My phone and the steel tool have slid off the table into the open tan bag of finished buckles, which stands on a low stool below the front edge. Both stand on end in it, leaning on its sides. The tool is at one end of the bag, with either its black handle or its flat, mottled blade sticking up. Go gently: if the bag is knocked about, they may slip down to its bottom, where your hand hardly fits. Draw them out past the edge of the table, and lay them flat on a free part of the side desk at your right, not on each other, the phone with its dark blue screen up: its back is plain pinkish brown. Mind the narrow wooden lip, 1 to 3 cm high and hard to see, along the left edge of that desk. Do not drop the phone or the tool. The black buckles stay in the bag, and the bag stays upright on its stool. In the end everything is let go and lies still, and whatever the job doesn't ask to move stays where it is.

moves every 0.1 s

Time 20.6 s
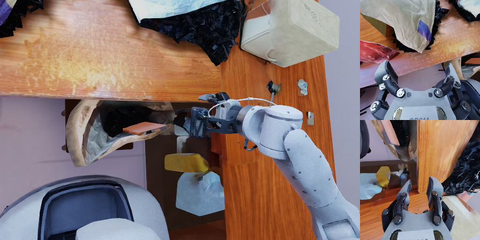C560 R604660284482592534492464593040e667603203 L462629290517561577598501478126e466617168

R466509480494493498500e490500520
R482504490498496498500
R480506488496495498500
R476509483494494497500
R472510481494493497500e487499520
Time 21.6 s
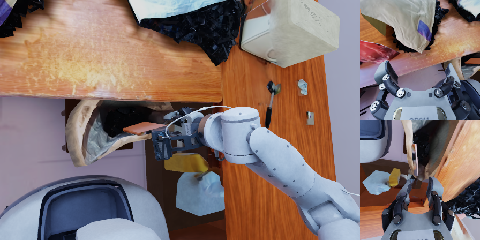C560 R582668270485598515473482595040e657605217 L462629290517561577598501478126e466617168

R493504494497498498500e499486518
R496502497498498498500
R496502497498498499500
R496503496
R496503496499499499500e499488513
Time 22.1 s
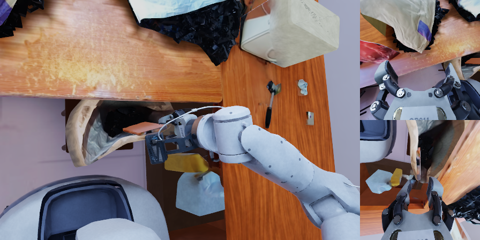C560 R580669267487599511470486594040e656601222 L462629290517561577598501478126e466617168

R496503496498499499500e499484515
R498501498
hold
R498500499
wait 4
R499511501
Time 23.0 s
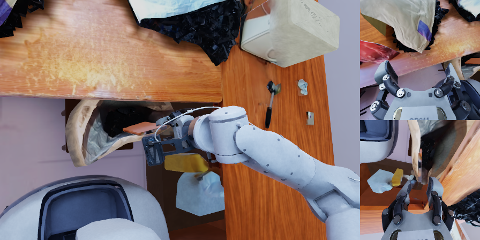C560 R579670267488599510469487594040e656598226 L462629290517561577598501478126e466617168

R497522501
R498526499499500499496
R499522498e494502504
R499517499e496499504
R500509501
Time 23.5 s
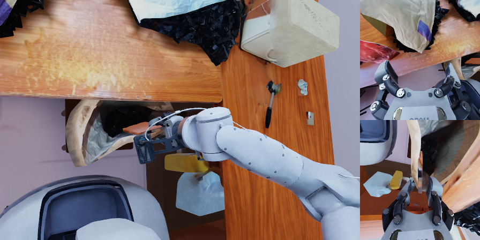C560 R578680267488599509469488594038e653600226 L462629290517561577598501478126e466617168

R499507501
R499508501
R500509500
R500508499
R500507499
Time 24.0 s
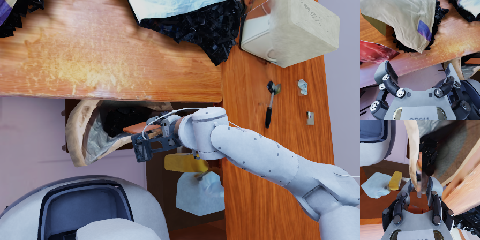C560 R577683268488599509469487594038e652601227 L462629290517561577598501478126e466617168

R499507499
R499508499e498497504
R499507499e499496504
R501503500500499499462
R500500500500499500462
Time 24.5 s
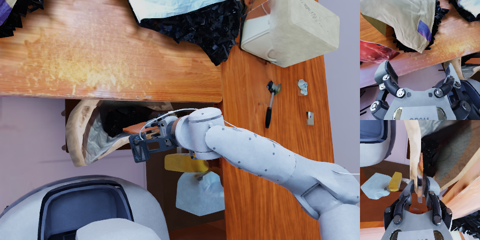C560 R577686268488599509469488594016e651600228 L462629290517561577598501478126e466617168

R500500500500500500476
R500500499500500500494
R501500499500500500494
R501500499500500500494
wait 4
R499490499
R499479499
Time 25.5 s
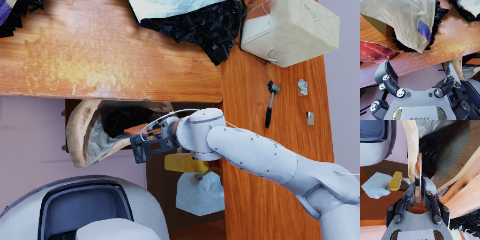C560 R577684267489599508469488594006e652600228 L462629290517561577598501478126e466617168

R498468501
R499463503
R499460502
R499459502
R499455503
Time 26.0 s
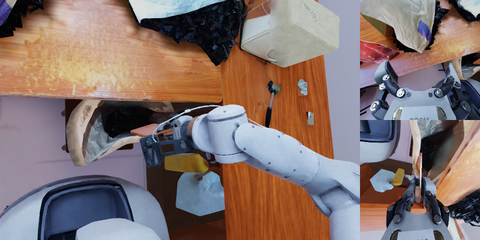C560 R577668265489599507469490594006e655594229 L462629290517561577598501478126e466617168

R500452505e508472511
R501451506e508468512
R503451506
R503451504
R501450504
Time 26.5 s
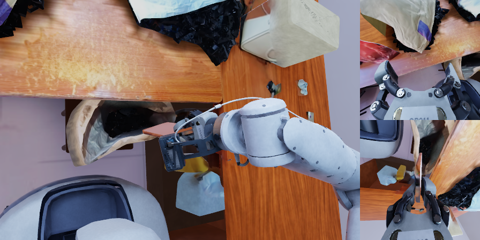C560 R578643265489599507469490594006e659581233 L462629290517561577598501478126e466617168

R500469506e503477506
R499488506e502486503
R502498503
R500498502
R500498502
R500498502
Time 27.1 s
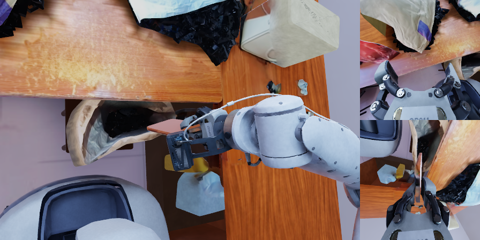C560 R579638266488599509469488594006e660576234 L462629290517561577598501478126e466617168

R500499502
R500499501
hold
R508490503499507503494
R517480506497515506494
R523477508498518507494
R525479506498517507494e527479477
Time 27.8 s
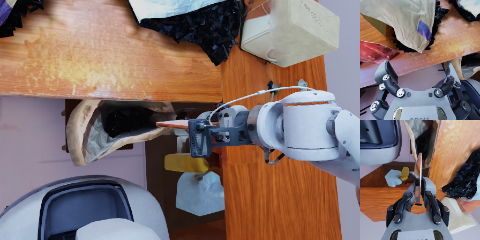C560 R585631267482598508490490599006e667573227 L462629290517561577598501478126e466617168

R527483502497517507494e527479473
R531485502498517506494
R531487499497517507494
R531489497497517508494
R533491497497518507494
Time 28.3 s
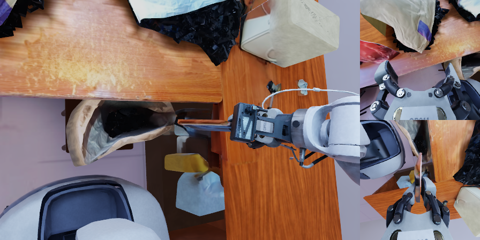C560 R601624266471595510522497598006e679567210 L462629290517561577598501478126e466617168

R534492495496518507494
R535494494496517507494
R536495493496517507494
R522498495498510504494
R521499495498510504494
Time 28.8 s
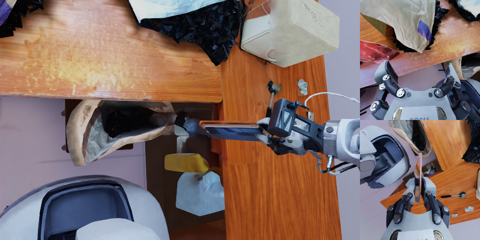C560 R616621263464592513546506588006e684565191 L462629290517561577598501478126e466617168

R527499492497513507494
R523501494497510504494
R524503494497511504494
R529502491496514506494
R525503493496511504494
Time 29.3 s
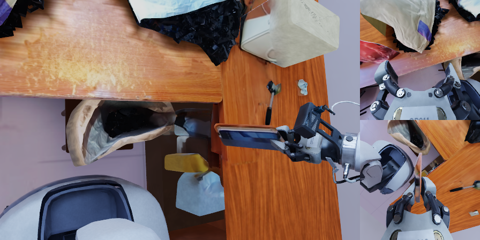C560 R629621259458589517563515576006e685563175 L462629290517561577598501478126e466617168

R524503493496510505494
R529504490496513507494
R526504493497511504494
R524505492496511505494e497488481
R528505489496513507494e495486478
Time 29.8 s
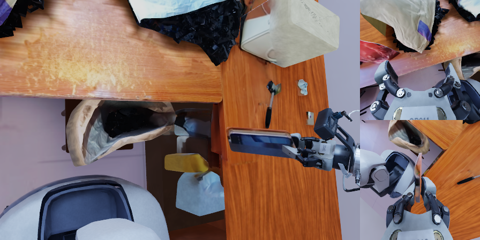C560 R640622254452585521574526562006e683560165 L462629290517561577598501478126e466617168

R527506491496511503494
R524506492496511504494
R528506489495513507494
R525506491496511505494
R524507492497511505494
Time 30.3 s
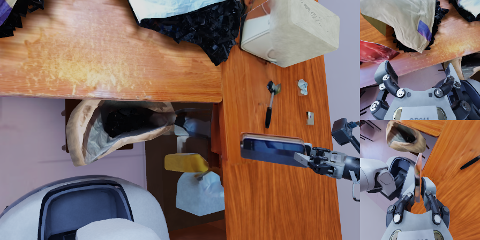C560 R653625250449582526582537544006e681557157 L462629290517561577598501478126e466617168

R528508489496514507494
R524508490496510504494
R523508491496510505494
R527508489495514507494
R523508491496511504494e498491497
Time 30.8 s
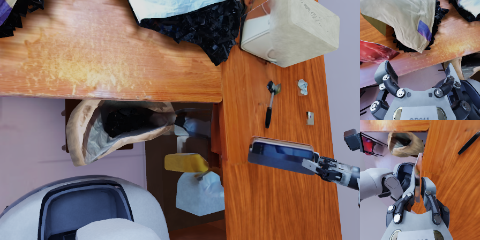C560 R665628245447578532585548524006e679555153 L462629290517561577598501478126e466617168

R522508491496510505494e499491499
R527510489495514507494
R533514486493517508494
R531514486493517509494
R529515486493516508494
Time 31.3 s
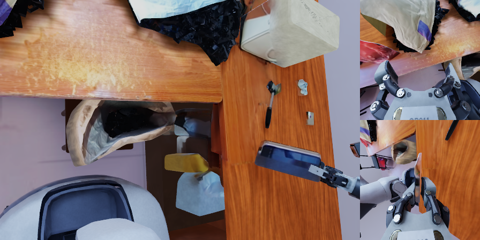C560 R677632240445574539580560500006e678553152 L462629290517561577598501478126e466617168

R527515487493516508494
R525515488493516509494
R523516488494515509494
R520517488493515508494
R517517490493516508494e503499508
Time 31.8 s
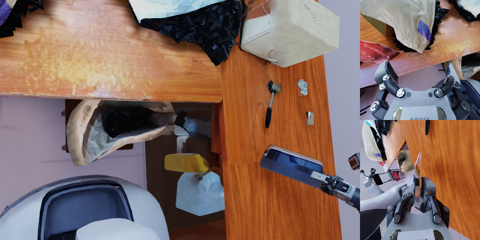C560 R689640235446568549563572470006e679555154 L462629290517561577598501478126e466617168

R512517493494514508494e503499509
R510519492493512508494
R506523493496507504494
R503526495
R504524495499500500506
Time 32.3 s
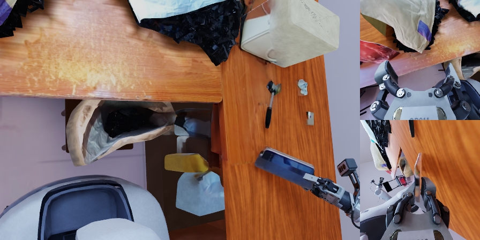C560 R692650232447567553552574458006e681557159 L462629290517561577598501478126e466617168

R507522493
R509522492499500500514
R508523491
R507523492
R507523493499500500494
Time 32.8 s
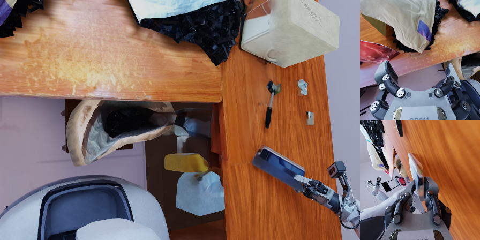C560 R696660229447566553552575458018e683562167 L462629290517561577598501478126e466617168

R506521494
R505519494
R504516494499500499504
R502511494
R501509495
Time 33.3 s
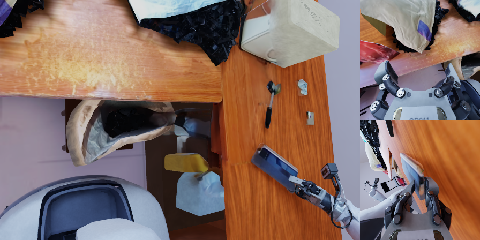C560 R697667228447566553552575458020e684566174 L462629290517561577598501478126e466617168

R501508498e500507502
R501508498e499507501
R501507499
R501507498
R501507496
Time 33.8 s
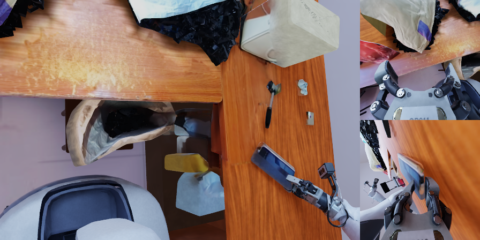C560 R697670228447566554551575459022e685568177 L462629290517561577598501478126e466617168

R501507496
R501505496498499500509e499504499
R501504496e500503495
hold
R501501498
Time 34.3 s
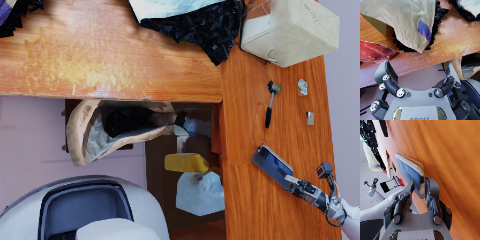C560 R697672228447566553552575458024e684570178 L462629290517561577598501478126e466617168

R501500497
R500500497
R500501498
hold
hold
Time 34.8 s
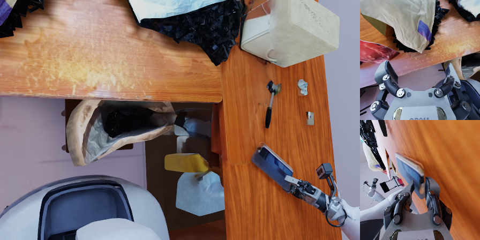C560 R698672227447566552552575458024e684569177 L462629290517561577598501478126e466617168

hold
hold
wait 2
R506500495497501496514
R511500491494501493500
R515497489496501494500
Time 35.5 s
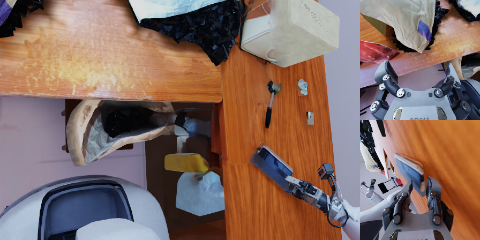C560 R699672227448569551554573457033e684569175 L462629290517561577598501478126e466617168

R500500500500500500500
R500500500500500500500
R499502499498497498500
R498503500497498497500
R496501503
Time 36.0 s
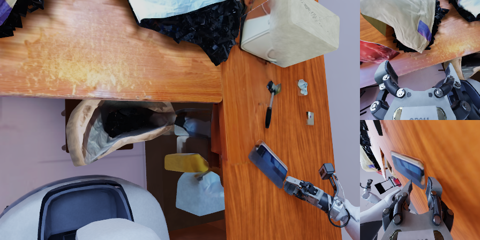C560 R700671226450572549557570456036e684568173 L462629290517561577598501478126e466617168

R497501502
R496503502
R496501501
R497501500
R498501500
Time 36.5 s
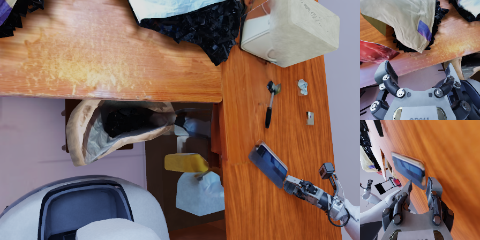C560 R699671227450571549556570456036e684567172 L462629290517561577598501478126e466617168

R498501499
R498501499
R499491499
R500480498
R506465498502500501516
R510458496502500501516
R511460495502501500534
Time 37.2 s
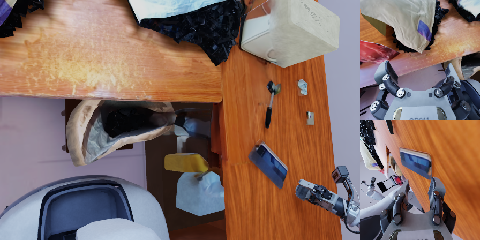C560 R702659223449572548556570455055e682563162 L462629290517561577598501478126e466617168

R508464497502500499527
R507466497501500500540
R507466497501500500528
R507466496501500500540
R507466496501500500528
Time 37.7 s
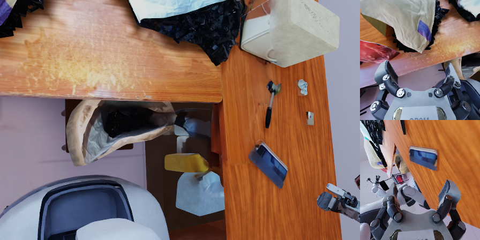C560 R705642220449572548556569455115e680558154 L462629290517561577598501478126e466617168

R504479499501500500516e498487498
R501492501e500491502
hold
hold
R499499502
R499499502
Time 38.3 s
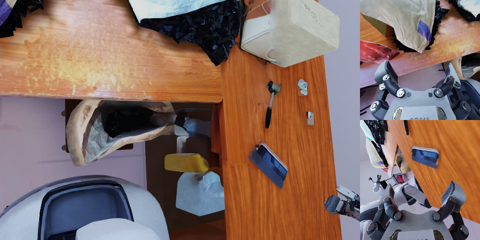C560 R706638219450572548556570455124e679555154 L462629290517561577598501478126e466617168

hold
hold
hold
hold
hold
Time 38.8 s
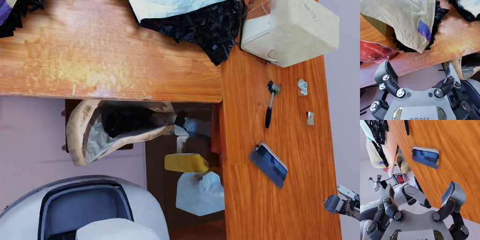C560 R706638220449571548556570455124e679555154 L462629290517561577598501478126e466617168

hold
hold
hold
hold
hold
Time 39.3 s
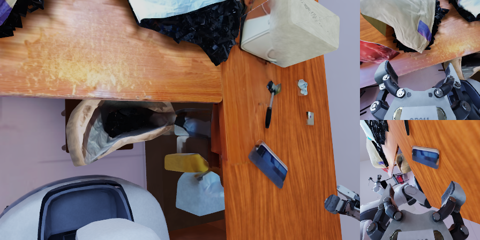C560 R706638220450571548556570456124e679555154 L462629290517561577598501478126e466617168

hold
hold
hold
hold
hold
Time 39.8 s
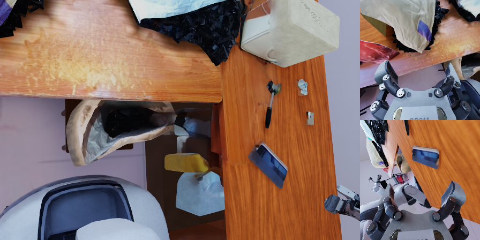C560 R706638220450571548556570456124e679555154 L462629290517561577598501478126e466617168

done
